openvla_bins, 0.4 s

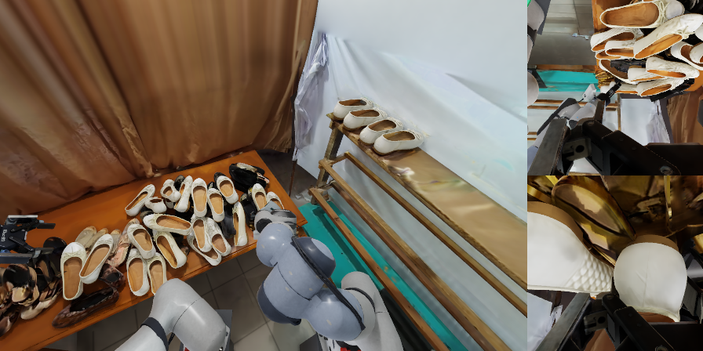R 0 204 1183, -2 1 100, -100 9 -2, 60. L -640 191 655, 59 23 77, -51 -64 58, 88. Camera 1092, 3 -68 -73

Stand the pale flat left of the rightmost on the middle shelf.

128 115 114 128 127 129 57 128 128 128 128 128 128 255
